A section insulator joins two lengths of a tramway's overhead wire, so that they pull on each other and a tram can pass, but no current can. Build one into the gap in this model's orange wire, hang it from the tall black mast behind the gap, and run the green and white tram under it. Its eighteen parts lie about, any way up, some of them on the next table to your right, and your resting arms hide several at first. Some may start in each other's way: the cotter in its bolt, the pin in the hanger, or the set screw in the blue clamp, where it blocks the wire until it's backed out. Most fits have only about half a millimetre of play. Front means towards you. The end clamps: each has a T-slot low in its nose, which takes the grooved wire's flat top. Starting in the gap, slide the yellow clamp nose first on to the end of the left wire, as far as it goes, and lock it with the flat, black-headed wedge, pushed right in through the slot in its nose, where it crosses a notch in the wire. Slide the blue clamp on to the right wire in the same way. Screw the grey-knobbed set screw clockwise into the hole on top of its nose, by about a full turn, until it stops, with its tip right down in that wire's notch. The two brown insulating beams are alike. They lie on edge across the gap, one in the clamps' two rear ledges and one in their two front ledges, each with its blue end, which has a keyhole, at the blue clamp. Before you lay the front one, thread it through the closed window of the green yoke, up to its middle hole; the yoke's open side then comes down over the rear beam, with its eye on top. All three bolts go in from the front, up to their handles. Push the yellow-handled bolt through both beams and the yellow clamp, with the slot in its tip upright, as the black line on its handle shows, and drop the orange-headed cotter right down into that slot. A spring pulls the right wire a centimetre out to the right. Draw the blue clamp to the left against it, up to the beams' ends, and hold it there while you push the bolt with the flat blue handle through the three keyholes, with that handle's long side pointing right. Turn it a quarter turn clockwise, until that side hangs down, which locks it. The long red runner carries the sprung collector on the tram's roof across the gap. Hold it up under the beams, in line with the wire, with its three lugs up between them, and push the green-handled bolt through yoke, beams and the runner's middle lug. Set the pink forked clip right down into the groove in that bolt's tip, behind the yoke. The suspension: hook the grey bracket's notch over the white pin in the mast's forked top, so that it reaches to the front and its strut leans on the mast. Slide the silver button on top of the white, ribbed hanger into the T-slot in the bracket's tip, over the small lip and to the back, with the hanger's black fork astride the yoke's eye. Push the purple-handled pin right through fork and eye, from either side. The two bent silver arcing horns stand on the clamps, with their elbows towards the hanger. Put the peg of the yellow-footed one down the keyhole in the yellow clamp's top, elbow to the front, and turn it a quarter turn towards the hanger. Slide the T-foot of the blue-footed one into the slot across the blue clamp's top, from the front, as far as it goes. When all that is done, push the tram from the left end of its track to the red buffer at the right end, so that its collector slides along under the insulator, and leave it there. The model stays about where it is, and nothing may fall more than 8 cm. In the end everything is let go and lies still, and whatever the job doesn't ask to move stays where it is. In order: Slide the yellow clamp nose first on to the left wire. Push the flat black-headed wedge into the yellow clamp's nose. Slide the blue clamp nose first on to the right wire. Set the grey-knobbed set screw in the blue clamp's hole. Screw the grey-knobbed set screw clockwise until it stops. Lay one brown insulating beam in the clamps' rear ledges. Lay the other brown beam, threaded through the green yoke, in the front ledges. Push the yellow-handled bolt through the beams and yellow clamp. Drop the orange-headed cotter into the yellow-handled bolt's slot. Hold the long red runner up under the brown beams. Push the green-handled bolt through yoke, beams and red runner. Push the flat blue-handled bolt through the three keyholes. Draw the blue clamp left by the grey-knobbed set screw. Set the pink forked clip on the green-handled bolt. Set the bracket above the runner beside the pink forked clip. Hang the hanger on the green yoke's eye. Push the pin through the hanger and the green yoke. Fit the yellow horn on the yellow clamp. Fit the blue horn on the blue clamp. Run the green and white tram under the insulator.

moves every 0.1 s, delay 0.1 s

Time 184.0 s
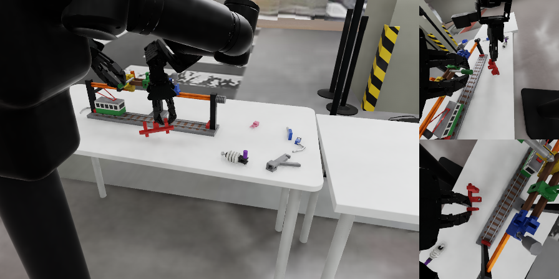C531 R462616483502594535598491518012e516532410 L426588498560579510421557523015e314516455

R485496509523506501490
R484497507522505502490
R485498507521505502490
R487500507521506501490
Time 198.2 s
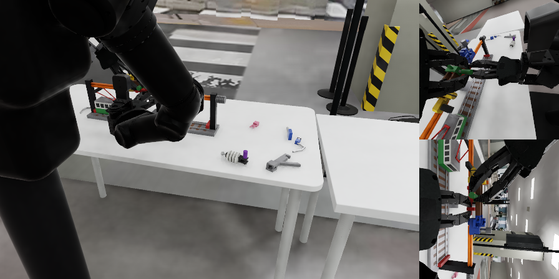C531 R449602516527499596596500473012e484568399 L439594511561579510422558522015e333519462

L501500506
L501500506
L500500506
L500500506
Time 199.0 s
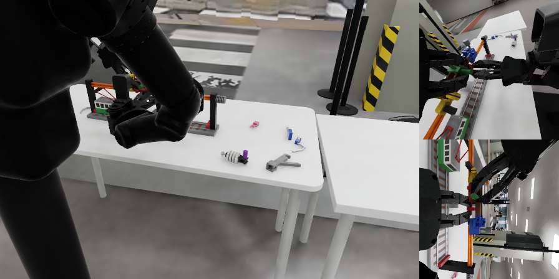C531 R449602516527499596596500473012e484568399 L439594514561579510422558522015e336518462

L499500502
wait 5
L500500502
L500500503
L500500503
R499500500501500500514 L500500503500500500514
R499500500501500500508 L500500503501499500508
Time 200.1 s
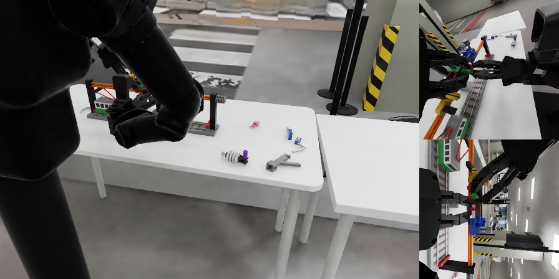C531 R449602516527498596596500473013e484568400 L439595514561579509422558522016e336518463

R499501500500500500505 L500500502501499500505
L502500495
L502500496
L502500496
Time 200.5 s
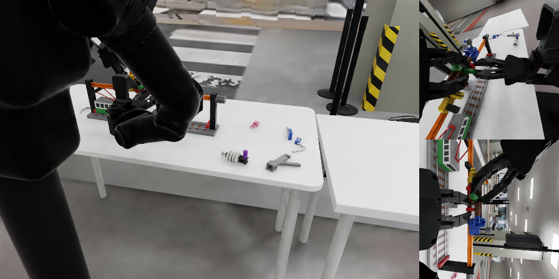C531 R449601517527498596596500473018e484568400 L439595516560579511421557522022e336518462

L502500497
R498501493 L497495498
R497500487 L492489499
R497501490 L494491500
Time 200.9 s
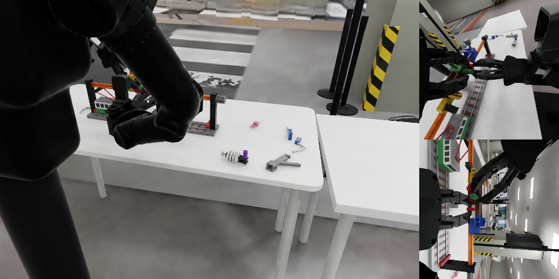C531 R448602514528498596596501472018e484568399 L437593514561579510421558522022e335518462

R497501491 L496491500
R497500490 L495491498
R496501490 L493490500
R497501491 L496491500
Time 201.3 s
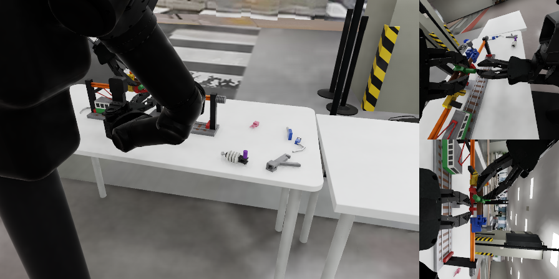C531 R447602511528498596596501472018e485568397 L435590514561579510421558522022e332516462

R498500494 L497494500
R498500494 L497494500
R498500493 L496493499
R498501492 L495492500
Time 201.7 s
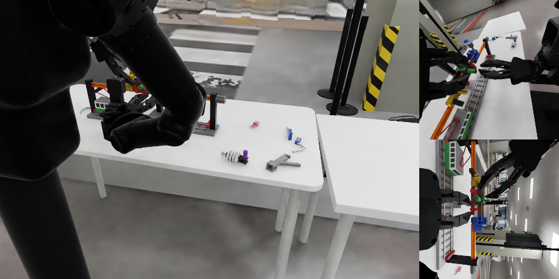C531 R446602508528498596596501472018e486569396 L434588514561579510421558522022e330515462

R498501494 L497494500
R499500497 L499497500
hold
hold
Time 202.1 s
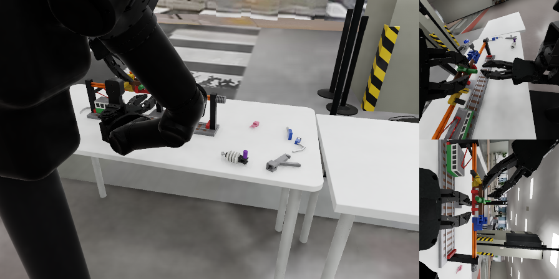C531 R446602507527498596596501473018e487569395 L433587514561579510421558522022e329515461

L499498501
L499498501
hold
hold
hold
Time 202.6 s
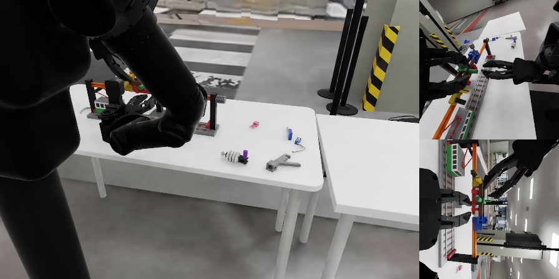C531 R446602507527498596596500473018e488569395 L433587514561579510421558522022e329515461

R509501495
R518501491
R534503485500501498500
R543503481
R554506478498500496500
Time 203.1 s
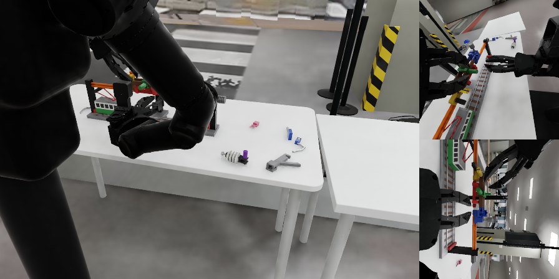C531 R459602501528497596596499472018e497566389 L433587514561579510421558522022e329515461

R558507478497499494500e540485469
R562507479495497492500e542479467
R564507480493496491500
R566508483490494490500
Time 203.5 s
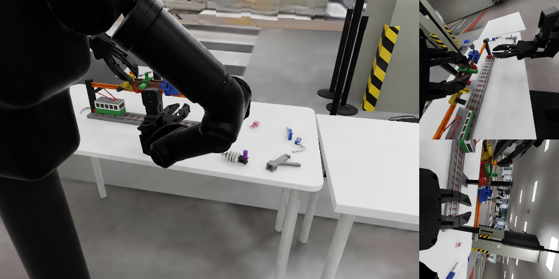C531 R484606492524501597596485476018e514557378 L433587514561579510421558522022e329515461

R564508485488492489500
R565508487484490488500
R565509490481488487500
R566508492478488490500
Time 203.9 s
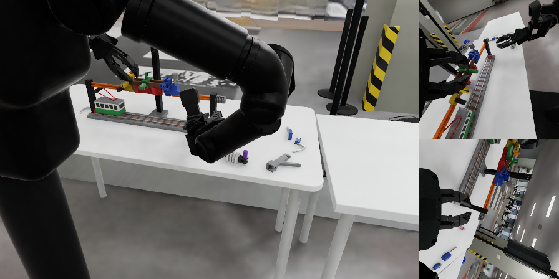C531 R510611486510522597594466498018e529539369 L433587514561579510421558522022e329515461

R566509494474489493500
R567506497474493499500
R568504501475498505500
R570505504480507511500
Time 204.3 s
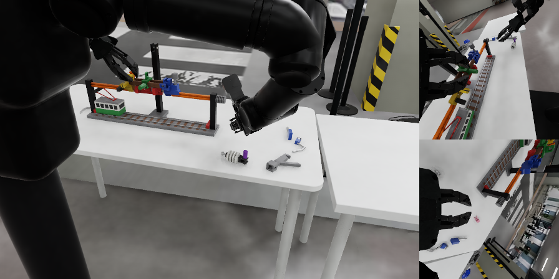C531 R536619482498560580593471524018e535524366 L433587514561579510421558522022e329515461

R572505507485515515500
R566508507491519515500e494517518
R563507508497521513500e492521520
R552509505500520510500
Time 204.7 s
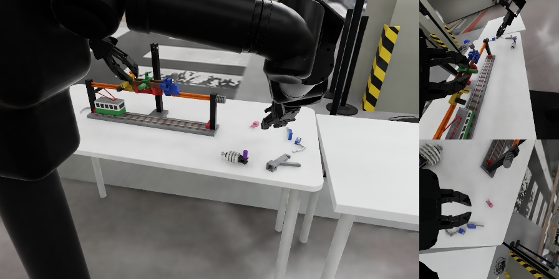C531 R563622484502571570600494503018e534526372 L433587514561579510421558522022e329515461

R545509505501517505500
R530505507502512503500
R520503505502509502500
R510500504501505501500
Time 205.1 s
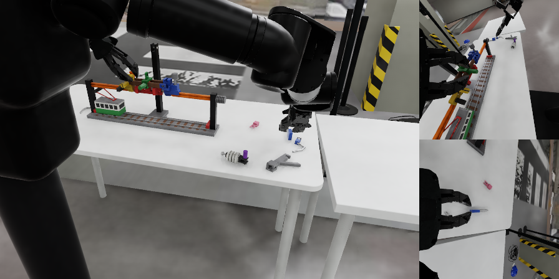C531 R576626485512571570599500484018e532531378 L433587514561579510421558522022e329515461

R503499503
R500498503
R500498502
R500498502
R500498502
hold
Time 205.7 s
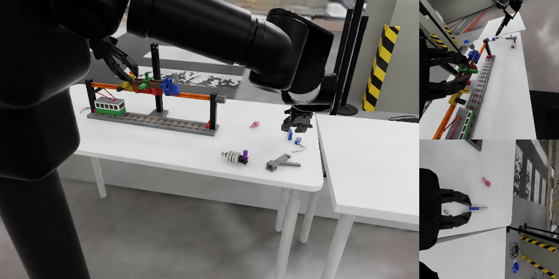C531 R577625486513571570598500482018e531532379 L433587514561579510421558522022e329515461

hold
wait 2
R500506505
R501511510
R500513512
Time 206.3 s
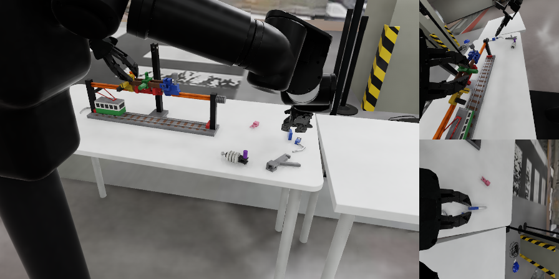C531 R577628488513571570598500482018e530534382 L433587514561579510421558522022e329515461

R502511510
R503509508
R502508507
R502507506
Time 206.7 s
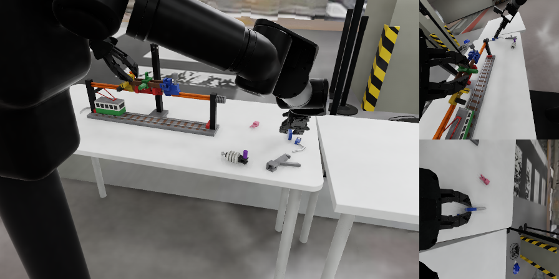C531 R578631492513570570598500482018e526538389 L433587514561579510421558522022e329515461

R502507505
R502504502500500499481
R501502500500501499481
R501501499500500500487
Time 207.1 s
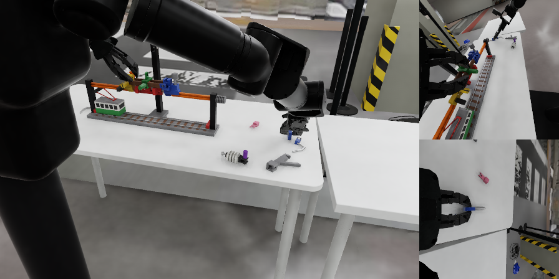C531 R578633494514570570598500481012e523540393 L433587514561579510421558522022e329515461

R500501499500500500489
R500501499500500500489
R499501499500499500489
R500493498
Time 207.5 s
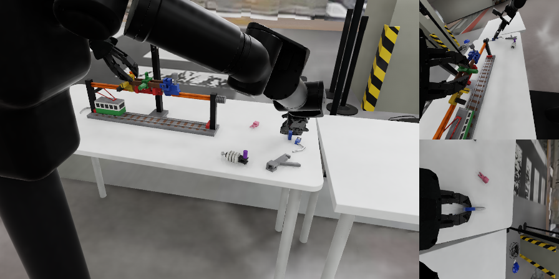C531 R578633494513570570598500481012e524539392 L433587514561579510421558522022e329515461

R500486498
R500478497
R497476496
R497480496
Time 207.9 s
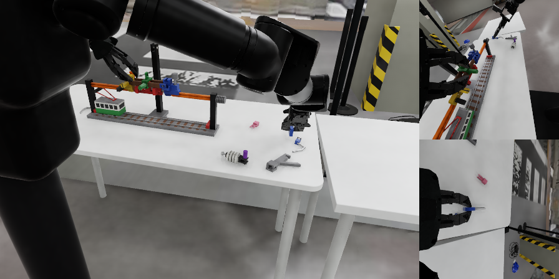C531 R579626492514570570598499481012e528535387 L433587514561579510421558522022e329515461

R496485497
R497493498
R500498499
hold
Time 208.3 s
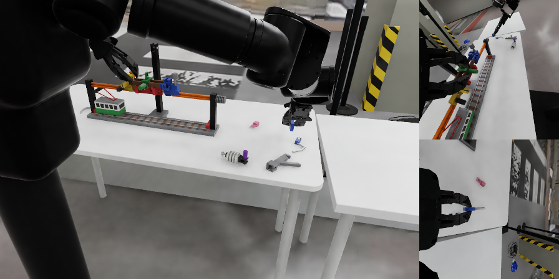C531 R578622491513570570598500482012e531532382 L433587514561579510421558522022e329515461

hold
hold
R491494496501501503490 L506495500503503502512
R482487492501501506490 L512489500507506504512
R467479487502500510490 L523483500513510506510
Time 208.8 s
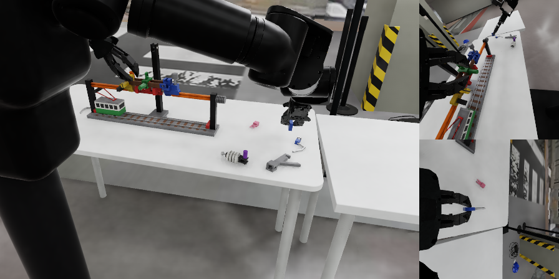C531 R575620489511570570598504480012e532529378 L435584514559580512421554528029e332513462

R454473485503500514490 L529482499517513508505
R443471482504499517490 L538484497520516509500
R437470482505499519490 L541487498523518509500
R433473483504499520490 L540495497523518508500
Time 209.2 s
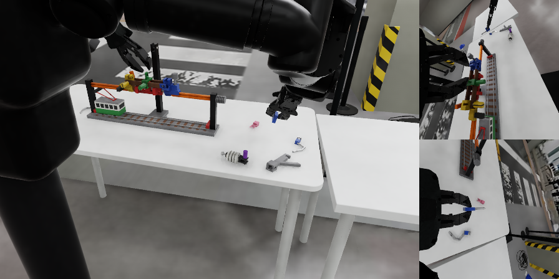C531 R553607483495566575593530480012e537518365 L449578515552582524425531558033e342507465

R431474485504499521490 L539500497521516507500
R430476488505500522490 L532505496517513506500
R429480489504500523490 L528507496514511504500
R426484492504499524490 L519508498510508503500
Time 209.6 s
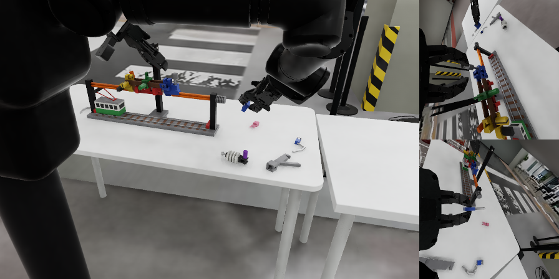C531 R525596479476555580578560483012e538510358 L463578514552578536437506577034e353505465

R427485496505500524490 L514508496507506502500
R428490500505500525490 L506505500504502501500
R427493503505500525490 L502503499
R427497508505500525490 L500502498
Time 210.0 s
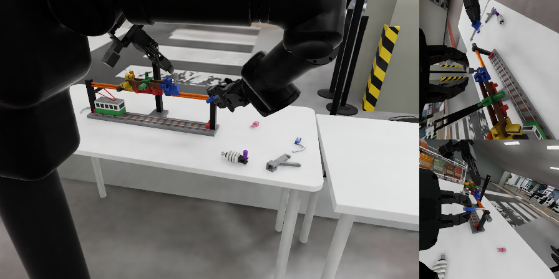C531 R497590479460536584552585488012e537515359 L466580514552576538440500580034e357505465

R428500512505500525490 L500502498
R433504515505500524490 L501502499
R437506517505501523490e478562513 L500502500
R450509518504501520490e474559511
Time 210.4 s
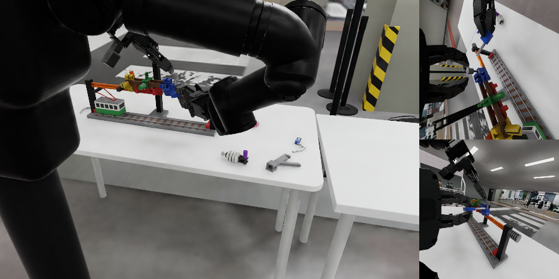C531 R468591486451514586520598495012e532532365 L466580513552576538441500580034e357505465

R461509518503501517490
R476508516502501510490
R482506512502501507490
R492503507501501504490
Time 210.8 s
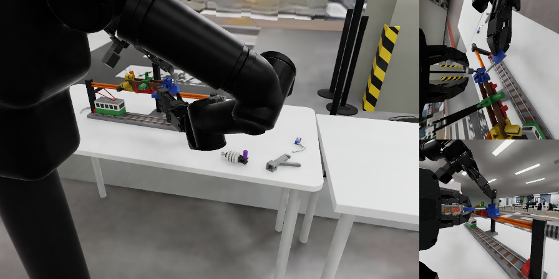C531 R456594492451502587502600499012e524547369 L466580513552576538441500580034e357505465

R497501502
hold
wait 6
L503503501
L506506503
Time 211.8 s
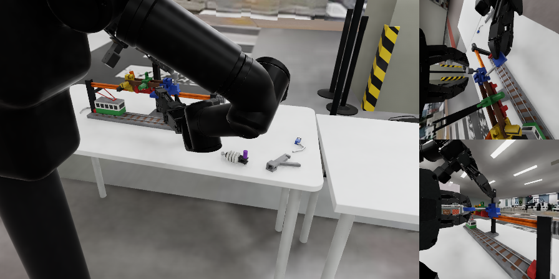C531 R455594493451501587500600499012e523549370 L467581514552576538440501580034e358506465

L507508504
L506509506
L503505504
L502504503
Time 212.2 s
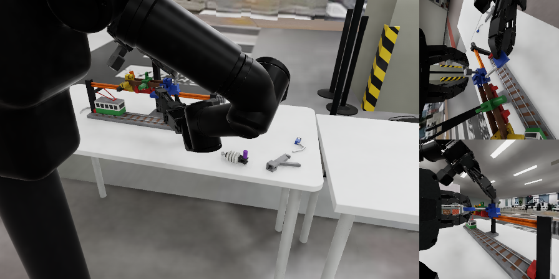C531 R455594493451501587500600499012e523549370 L469584515552576538441501580034e361507465

L504504504
L503504502
L501502501500500500483
L500500501500500500483
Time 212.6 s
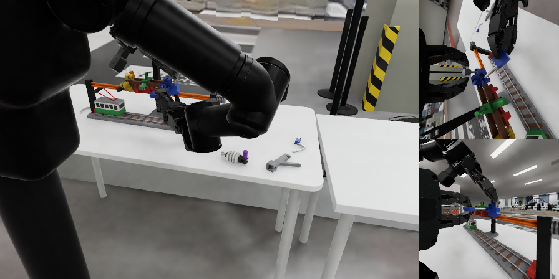C531 R455594493451501587500600499012e523549370 L470585516552576538441501580031e362508464

L500500501500500500486
L500500500501501500493
L500500500501501501495
L500500500500500500495
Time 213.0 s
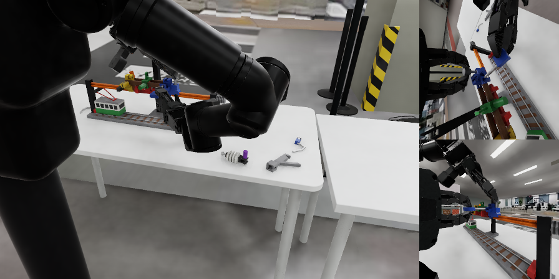C531 R455594493451501587500600499012e523549370 L470585516552576538441500581022e362508464

L500500500500500500495
L498500501500500500505
L495500501
L494500502
L493500502
L493500502
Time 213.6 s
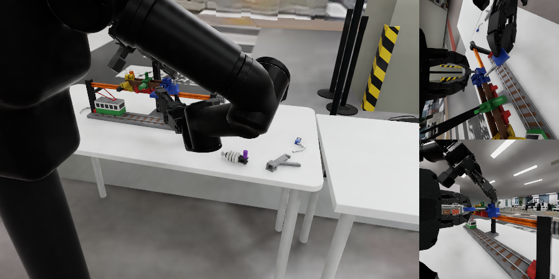C531 R455594493451501587500600499012e523549370 L469585516553576538441501581021e361508464

L494500502e495505500
L496500502e497505500
L497500501
L497500501
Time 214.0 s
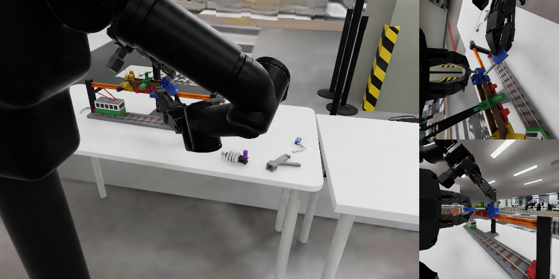C531 R455594493451501587500600499012e523549370 L468585516553576538441500581021e360509465

L497500502
L497500501
L498500501
L498500501
hold
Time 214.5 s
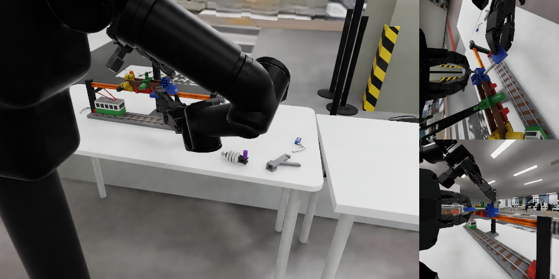C531 R455594493451501587500600499012e523549370 L468585517552576538441500581021e360509465

hold
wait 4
L499500501
hold
L498500501
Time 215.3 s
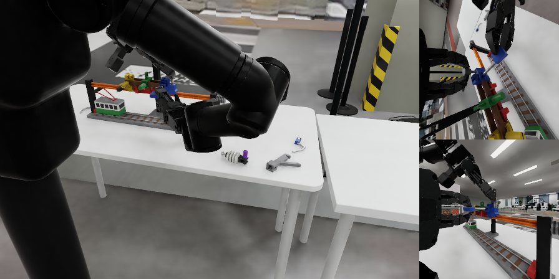C531 R455594493451501587500600499012e523549370 L468585516552576538441500581021e360509465

hold
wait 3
R500501501500500499490
R499501503499500498490
R499500505
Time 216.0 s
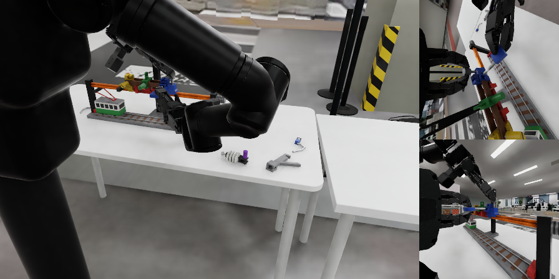C531 R455595493451502587501600498012e523549370 L467585516553576538441500581021e359509465

R498498505499500498490
R499499505
R500498504
R500500504
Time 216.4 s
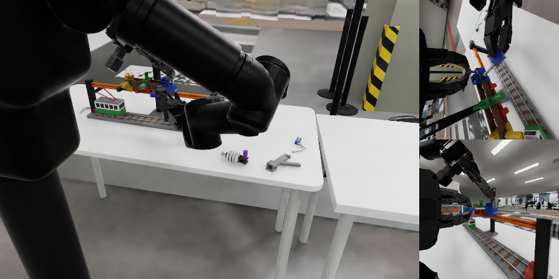C531 R455595495451504587503600497012e523549371 L467585516553576538441500581021e359509465

R500500504
R500500505
R501500505
R501499505
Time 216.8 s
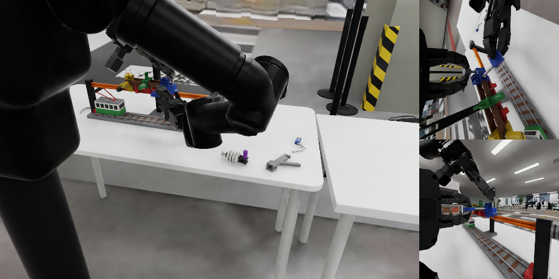C531 R455595496451504587503600497012e522550372 L467585516553576538441500581021e359509465

R501499506
R501499506
R501500506
R501500504
